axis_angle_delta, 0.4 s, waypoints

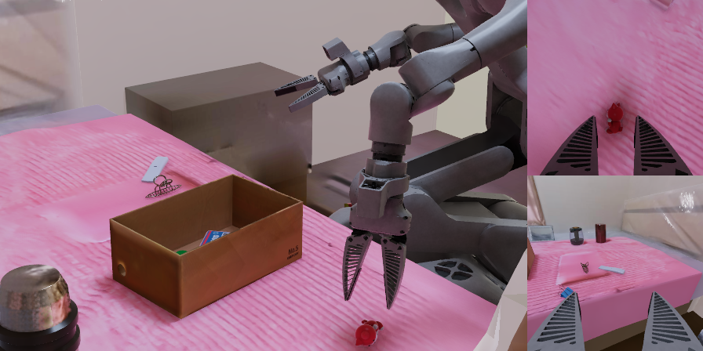R 341 -272 162, 93 -3 -37, -2 -100 3, 119. L 480 618 88, 19 24 -95, 77 -63 -1, 65. Camera 1016 1764 833, -27 -88 -38, -96 29 0

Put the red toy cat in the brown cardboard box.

left position: -0.2 0.2 -0.8; rotation: -1.00 0.01 -0.09 0.6; gripper: 6.6
